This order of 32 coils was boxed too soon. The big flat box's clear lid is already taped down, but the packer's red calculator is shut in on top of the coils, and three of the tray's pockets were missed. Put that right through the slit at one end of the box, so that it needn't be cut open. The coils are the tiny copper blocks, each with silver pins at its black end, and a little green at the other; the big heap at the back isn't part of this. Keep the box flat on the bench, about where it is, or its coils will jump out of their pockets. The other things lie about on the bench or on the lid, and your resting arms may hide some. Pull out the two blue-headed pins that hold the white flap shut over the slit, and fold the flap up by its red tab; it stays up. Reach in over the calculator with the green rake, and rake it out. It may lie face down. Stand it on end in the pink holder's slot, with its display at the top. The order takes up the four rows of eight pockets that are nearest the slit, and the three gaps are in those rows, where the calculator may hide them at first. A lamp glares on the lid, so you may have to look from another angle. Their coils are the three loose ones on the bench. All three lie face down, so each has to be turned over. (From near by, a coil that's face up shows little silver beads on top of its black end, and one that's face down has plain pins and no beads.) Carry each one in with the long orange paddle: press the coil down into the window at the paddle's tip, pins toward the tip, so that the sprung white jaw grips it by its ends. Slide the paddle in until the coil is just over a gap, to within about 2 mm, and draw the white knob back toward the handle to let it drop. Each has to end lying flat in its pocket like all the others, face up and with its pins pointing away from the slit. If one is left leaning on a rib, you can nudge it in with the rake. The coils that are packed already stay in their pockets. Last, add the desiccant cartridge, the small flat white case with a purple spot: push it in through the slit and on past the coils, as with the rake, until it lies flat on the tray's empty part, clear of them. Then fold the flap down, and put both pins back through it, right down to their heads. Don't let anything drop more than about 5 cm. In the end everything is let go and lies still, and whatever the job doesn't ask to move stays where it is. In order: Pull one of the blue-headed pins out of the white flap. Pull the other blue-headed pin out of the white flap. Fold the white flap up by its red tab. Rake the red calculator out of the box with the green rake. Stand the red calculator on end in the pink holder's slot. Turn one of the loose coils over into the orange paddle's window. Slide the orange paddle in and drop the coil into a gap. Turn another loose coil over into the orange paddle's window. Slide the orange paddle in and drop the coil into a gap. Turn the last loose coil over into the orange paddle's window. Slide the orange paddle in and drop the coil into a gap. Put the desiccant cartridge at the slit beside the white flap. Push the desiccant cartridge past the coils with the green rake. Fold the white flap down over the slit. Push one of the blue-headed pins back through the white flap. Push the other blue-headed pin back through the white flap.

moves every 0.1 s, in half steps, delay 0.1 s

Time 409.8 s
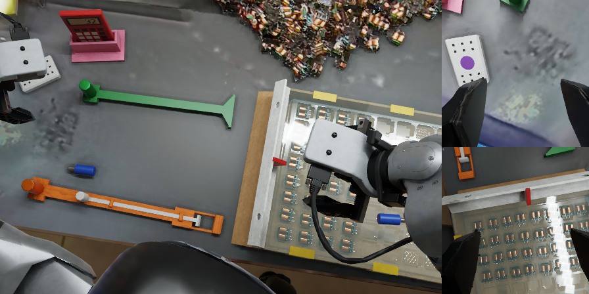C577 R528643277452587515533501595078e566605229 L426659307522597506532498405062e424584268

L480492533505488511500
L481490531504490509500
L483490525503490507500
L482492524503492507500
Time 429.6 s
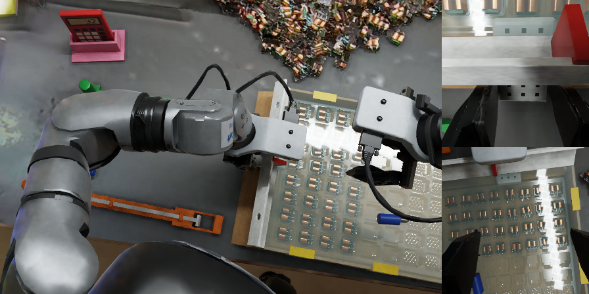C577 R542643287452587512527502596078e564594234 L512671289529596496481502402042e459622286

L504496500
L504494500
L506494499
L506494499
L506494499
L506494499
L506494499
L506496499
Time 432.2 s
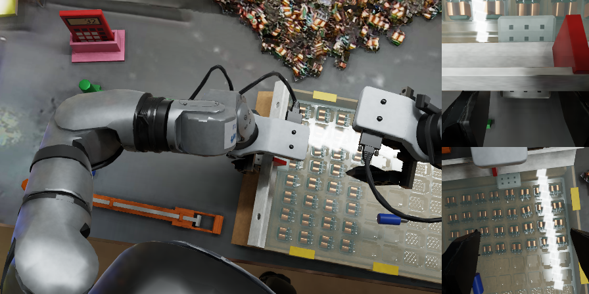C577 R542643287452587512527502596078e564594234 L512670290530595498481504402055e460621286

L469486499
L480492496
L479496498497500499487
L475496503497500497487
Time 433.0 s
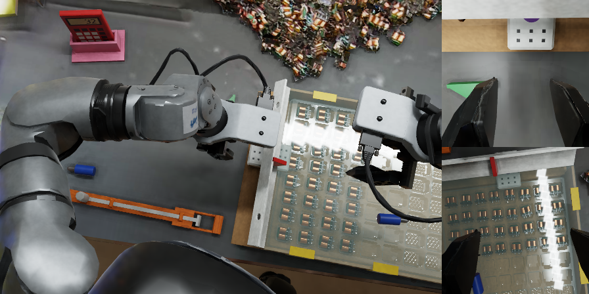C577 R542643287452587512527502596078e564594234 L503666293532595497481503402043e449616287

L476498504495498494500
L469498510496498491500
L472494511496498491500
L477494508496498491500
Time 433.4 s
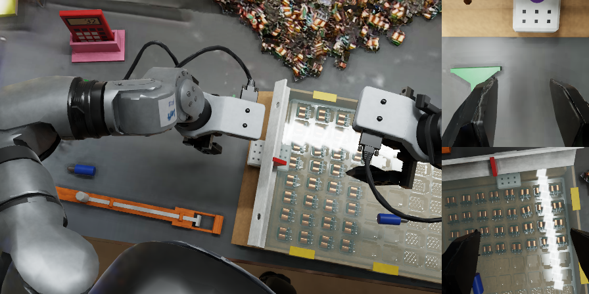C577 R542643287452587512527502596078e564594234 L498665295536593496483503402043e443614285

L478494510496498491500
L476496509494498492500
L473494512496498491500
L469494514496496491500
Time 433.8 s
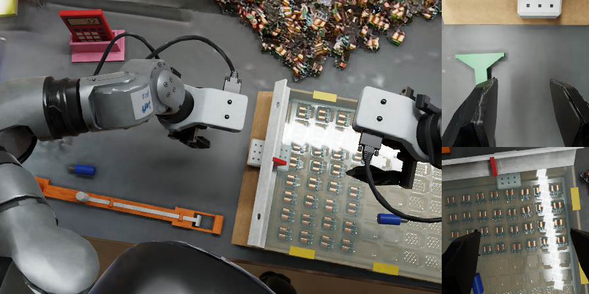C577 R542643287452587512527502596078e564594234 L494664296540591495483502401043e437611283

L473494512496498491500
L474496514497498493500
L472496515497498493500
L467496515497496493500
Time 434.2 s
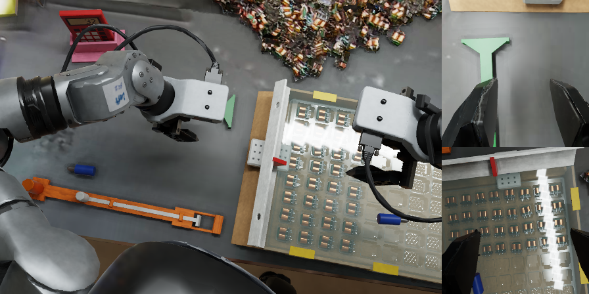C577 R542643287452587512527502596078e564594234 L489663298544589494484501401043e432609280

L467496515497496493500
L467494515497496493500
L477496513
L476498511
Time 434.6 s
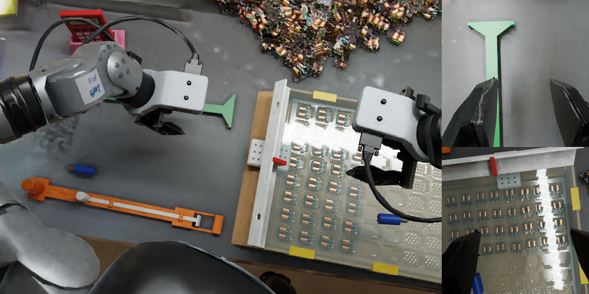C577 R542643287452587512527502596078e564594234 L484662301548587493485501401043e428606277

L472498511
L463500515
L461498516
L461498516
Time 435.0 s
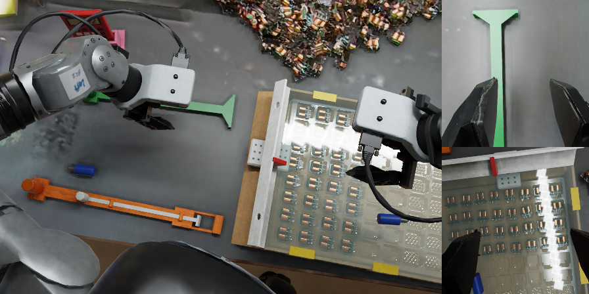C577 R542643287452587512527502596078e564594234 L481662302549587493485500401043e427604276

L465498514
L466498513
L463500515
L459500516497496499500
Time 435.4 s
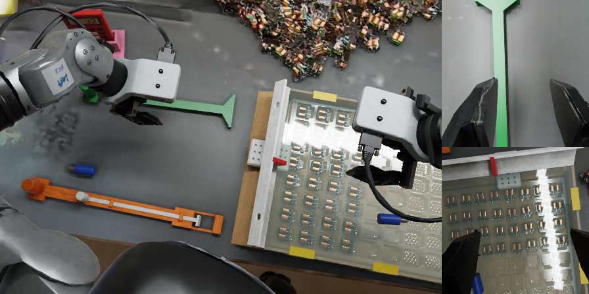C577 R542643287452587512527502596078e564594234 L476661304549587492484500401043e425602275

L459500516
L459498516
L461496516
L458496515
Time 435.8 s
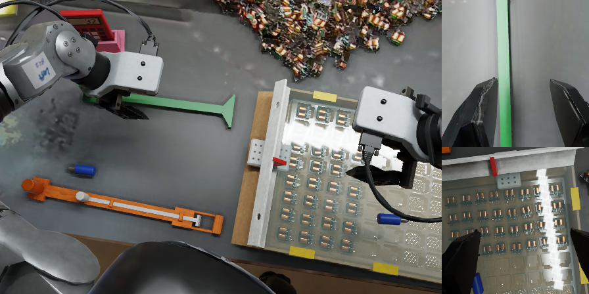C577 R542643287452587512527502596078e564594234 L471661306550586491484500401043e424601274

L458498515
L456498515
L457498517
L455498516
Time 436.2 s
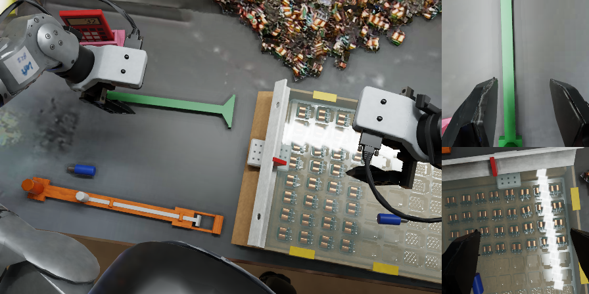C577 R542643287452587512527502596078e564594234 L466661308550586491484499401043e424601273

L456498515
L456500514
L456500514
L457502511498496501500
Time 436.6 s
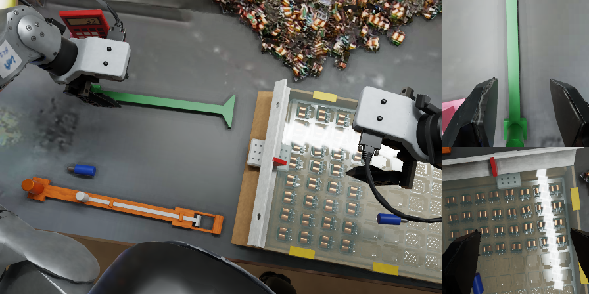C577 R542643287452587512527502596078e564594234 L460660310551586491484499401043e424601273

L460502509
L463502510
L465500509
L465502509
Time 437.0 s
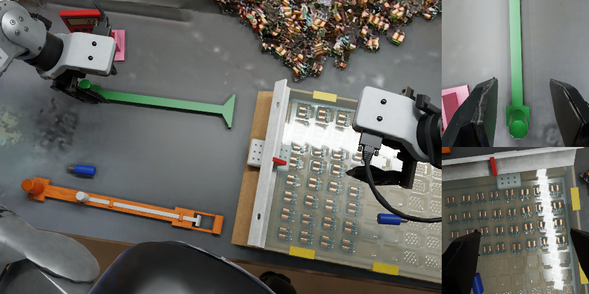C577 R542643287452587512527502596078e564594234 L456660312552585491484499401043e424602273

L470500507
L472502506
L474500505
L472502506
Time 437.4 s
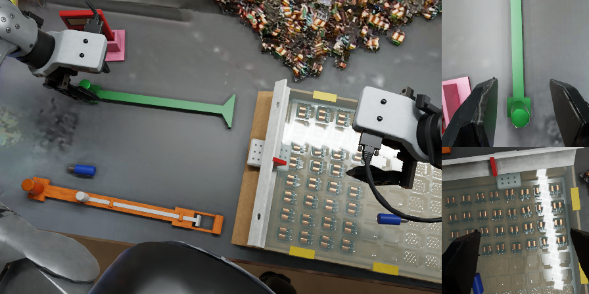C577 R542643287452587512527502596078e564594234 L453660312552585490484498401043e424603273

L474502505
L474502505
L474500505
L474500505
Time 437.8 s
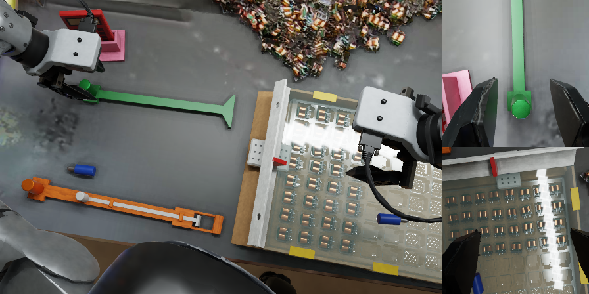C577 R542643287452587512527502596078e564594234 L451661313552585490484498401043e425604274

L474502505
L474502505
L474500505
L473500503
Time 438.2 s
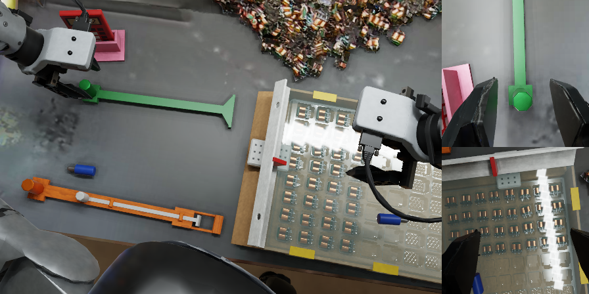C577 R542643287452587512527502596078e564594234 L450661314552585490484498401043e425606274

L473500503
L473502503
L477502504
L481500502
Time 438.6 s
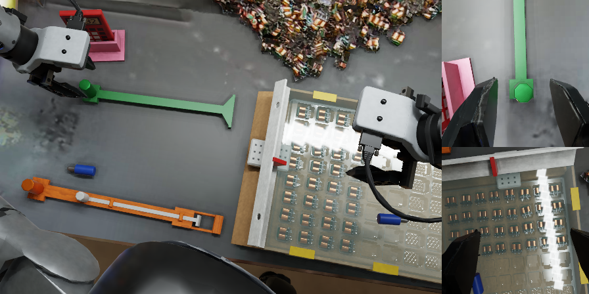C577 R542643287452587512527502596078e564594234 L448661314552585490484499401043e425607274

L483500501
L485500500
L483500501
L485500500
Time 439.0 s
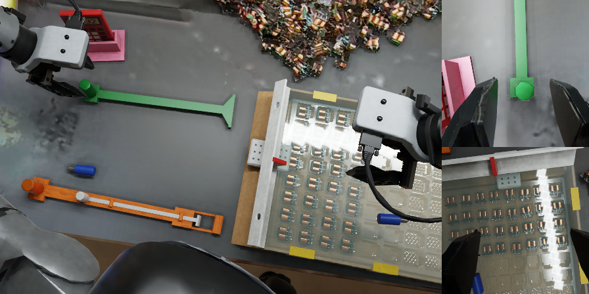C577 R542643287452587512527502596078e564594234 L447662314552585490484499401043e426607274

L485500500
L485500500
L485498500
L485500500
L485500500
L485500500
L484500499
L485500500
L486508498499496503489
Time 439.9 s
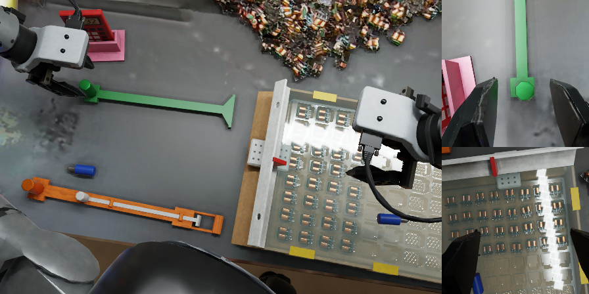C577 R542643287452587512527502596078e564594234 L447662314552585491484499401043e426607275

L486516498499496503489
L486522498500496504494
L481524498500496504500
L480524496498496505500
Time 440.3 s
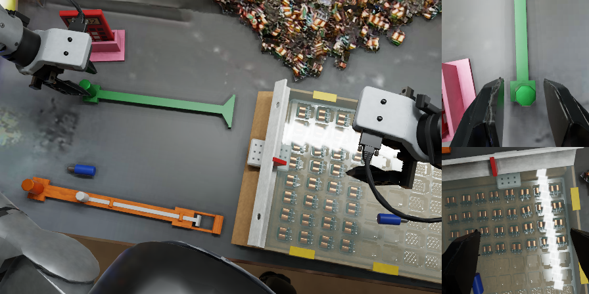C577 R542643287452587512527502596078e564594234 L448664314553585491484499401033e426609275

L480522496498496505500
L481518498499496507500
L482516499500496504500
L483514497500496504500
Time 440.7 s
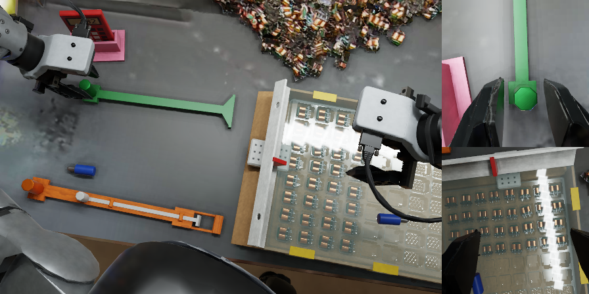C577 R542643287452587512527502596078e564594234 L448667314552585490484499401033e427611275

L481512498500496504500
L481512498498496505500
L480514496498496505500
L480514496498496505500
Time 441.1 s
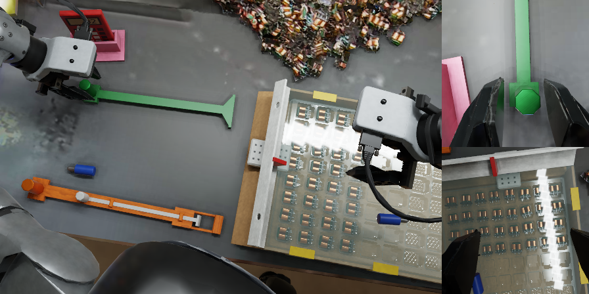C577 R542643287452587512527502596078e564594234 L449669314553584491484499401033e428612275

L481512498498496505500
L480510496498496505468
L481506498498498505468
L480504496498498505482
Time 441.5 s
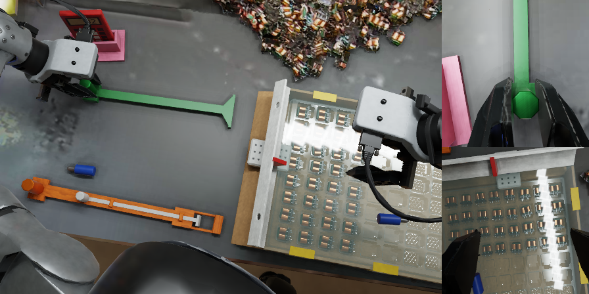C577 R542643287452587512527502596078e564594234 L449670314553584491484499401018e428613276

L479504497499496507483
L480502496498496505483
L479494497498496505490
L480484496498496505490
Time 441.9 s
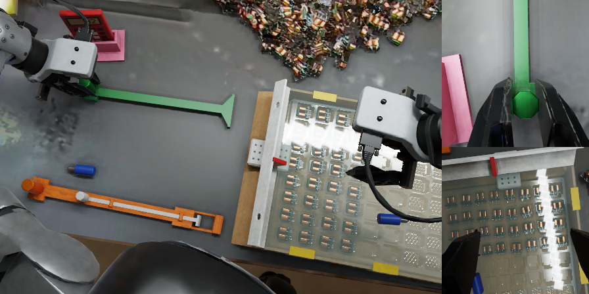C577 R542643287452587512527502596078e564594234 L448670314552585491484500401018e428613276

L483486497498496505490
L485492496
L486500498
L484498499
